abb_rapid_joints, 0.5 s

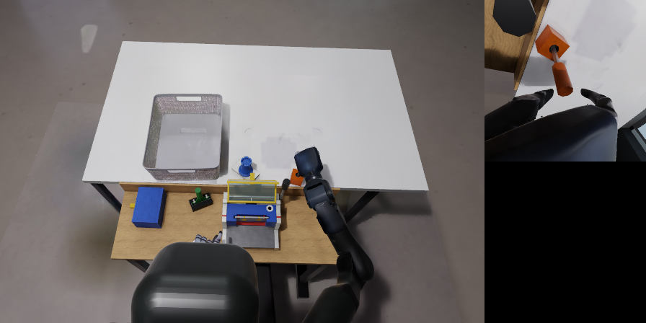R joints -42 -37 22 -4 -70 1 47, 560 -278 156, 39 -17 -90, 85 45 29, 36, tips -18 93 167, -19 146 180, -22 93 113, -40 97 114, -58 100 109. L joints 8 5 -27 -5 107 5 49, 320 14 81, 88 -37 -30, 15 -38 91, 26, tips -11 110 156, -12 161 164, 3 107 105, 22 112 108, 41 115 108. Camera 29 -47 1141, 48 -1 -88, 2 -100 2
T_ROB_R: MoveAbsJ [-41.8,-36.6,22.1,-3.8,-70.0,1.5,47.0], vmax, fine, tool0;
T_ROB_R: g_MoveTo 36.0;
T_ROB_R: Set_thumb [-17.7,93.2,166.9];
T_ROB_R: Set_index [-18.7,146.5,179.5];
T_ROB_R: Set_middle [-21.8,92.9,113.3];
T_ROB_R: Set_ring [-40.2,97.2,113.7];
T_ROB_R: Set_little [-57.9,99.6,108.7];
T_ROB_L: MoveAbsJ [7.9,5.4,-26.9,-4.7,107.5,4.5,49.0], vmax, fine, tool0;
T_ROB_L: g_MoveTo 26.1;
T_ROB_L: Set_thumb [-11.4,109.7,155.6];
T_ROB_L: Set_index [-11.7,160.6,163.8];
T_ROB_L: Set_middle [2.7,107.1,105.1];
T_ROB_L: Set_ring [22.4,112.0,107.6];
T_ROB_L: Set_little [40.7,114.7,108.5];

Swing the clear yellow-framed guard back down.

T_ROB_R: MoveAbsJ [-48.8,-36.5,24.3,-3.5,-59.7,-6.8,51.8], vmax, fine, tool0;
T_ROB_R: g_MoveTo 30.1;
T_ROB_R: Set_thumb [-17.7,93.3,166.8];
T_ROB_R: Set_index [-18.7,145.1,179.4];
T_ROB_L: g_MoveTo 31.0;
T_ROB_L: Set_thumb [-11.4,109.9,155.6];
T_ROB_L: Set_index [-11.7,160.4,163.8];
